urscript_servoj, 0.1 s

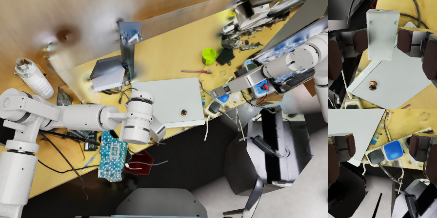R joints -25 57 56 -86 68 105 4, 597 -253 169, 24 29 -93, 51 -85 -14, 101. L joints -8 97 157 89 88 114 126, 416 55 106, 8 1 -100, 70 71 7, 46. Camera 73 -18 1241, 37 1 -93, 2 -100 0
servoj([-0.4425, 0.9875, 0.9783, -1.5073, 1.1880, 1.8358, 0.0655]) # right
rq_move(0) # right
servoj([-0.1310, 1.6937, 2.7321, 1.5499, 1.5332, 1.9957, 2.2056]) # left
rq_move(139) # left

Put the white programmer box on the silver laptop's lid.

servoj([-0.0674, 1.7245, 2.7514, 1.3597, 1.7011, 1.8589, 2.2992]) # left
rq_move(141) # left
